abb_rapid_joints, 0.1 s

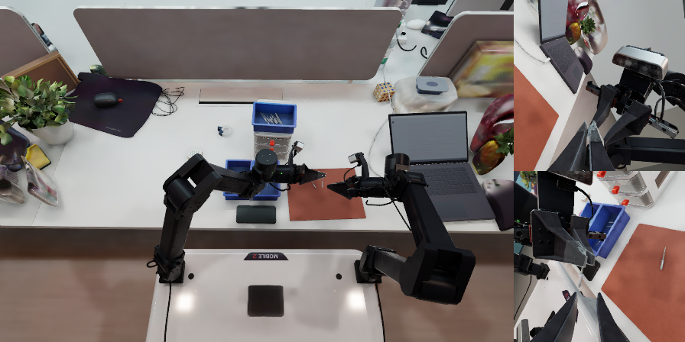R joints -9 65 42 -51 -60 -23, 226 -191 166, 28 83 -49, 49 -56 -67, 21. L joints -49 116 58 56 42 -62, 260 -158 174, 0 -100 -2, -41 -1 91, 1. Camera -155 44 937, 49 0 -87, 0 -100 0
T_ROB_R: MoveAbsJ [-9.4,64.7,42.3,-50.5,-59.9,-22.6], vmax, fine, tool0;
T_ROB_R: g_MoveTo 21.0;
T_ROB_L: MoveAbsJ [-48.8,115.8,58.1,55.7,41.7,-61.9], vmax, fine, tool0;
T_ROB_L: g_MoveTo 0.7;

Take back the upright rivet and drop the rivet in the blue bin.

T_ROB_R: MoveAbsJ [-10.0,52.7,27.2,-22.5,-62.3,-22.8], vmax, fine, tool0;
T_ROB_R: g_MoveTo 22.1;
T_ROB_L: MoveAbsJ [-48.9,115.5,57.5,56.1,41.0,-30.8], vmax, fine, tool0;
T_ROB_L: g_MoveTo 0.0;
